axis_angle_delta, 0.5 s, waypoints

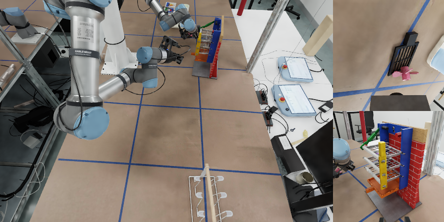R 440 -236 276, 58 65 -50, 74 -67 0, 32. L 574 351 87, 24 76 -61, -48 64 61, 77. Camera 403 -1124 972, -2 58 -82, 100 6 1

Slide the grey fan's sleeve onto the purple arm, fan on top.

right position: 0.0 0.0 0.0; gripper: 3.2
left position: 3.6 -1.4 0.5; rotation: -0.52 -0.72 0.46 28.6; gripper: 3.7
